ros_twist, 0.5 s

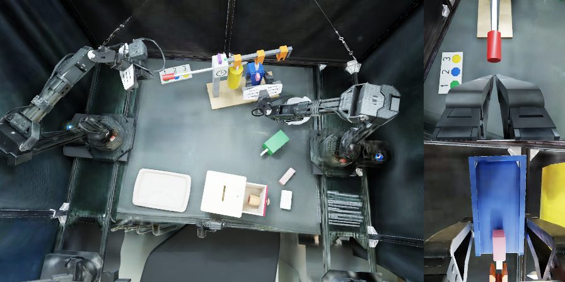R 273 -117 151, 90 24 -37, -26 97 -1, 54. L 171 265 262, 18 -62 -76, -96 -28 0, 0. Camera -275 21 1054, 27 2 -96, 7 -100 0

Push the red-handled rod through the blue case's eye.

right_twist: {linear: {x: 0.000, y: -0.004, z: 0.028}, angular: {x: 0.00, y: 0.00, z: 0.00}}
right_gripper: {position: 0.013}
left_twist: {linear: {x: 0.007, y: -0.022, z: -0.028}, angular: {x: 0.00, y: 0.00, z: 0.01}}
left_gripper: {position: 0.000}
